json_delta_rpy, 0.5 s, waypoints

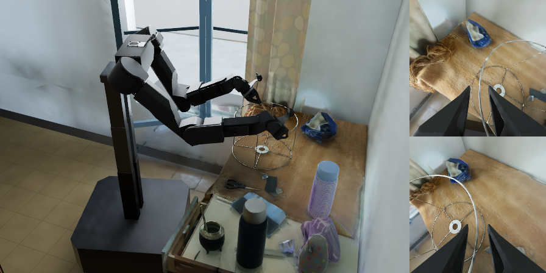R 793 -127 213, 54 47 -70, 49 -85 -19, 36. L 684 160 218, 72 4 -70, 22 -96 18, 34. Base. Camera 563 -1631 1210, -7 82 -56, 100 9 0

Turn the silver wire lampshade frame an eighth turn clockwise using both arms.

{"right": {"position": {"x": 5.6, "y": 4.3, "z": -13.1}, "rotation": {"roll": -0.7, "pitch": 1.5, "yaw": 0.3}, "grip": 0.33}, "left": {"position": {"x": 6.8, "y": -3.4, "z": -12.9}, "rotation": {"roll": -0.3, "pitch": 1.6, "yaw": -0.4}, "grip": 0.33}, "base": {"forward": -0.5, "left": 0.0, "turn_left": 0.0}}
